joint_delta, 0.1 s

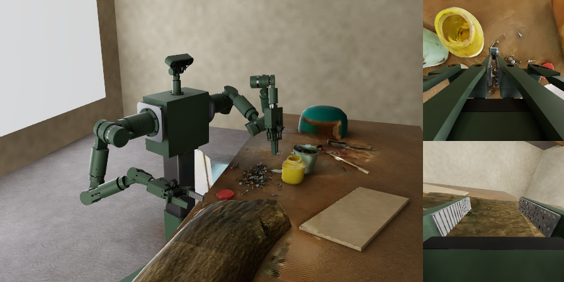R joints 86 -77 67 127 -30 -39 -153, 561 -401 131, 99 8 -7, 9 -99 14, 85. L joints -156 -106 124 -90 -37 134 -57, 535 182 156, 17 -12 -98, -8 -99 11, 6. Torso joints 357. Base. Camera 1445 -1315 841, -62 70 -34, 75 66 0

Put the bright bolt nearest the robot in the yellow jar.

L473482437599594498560494 B500500500
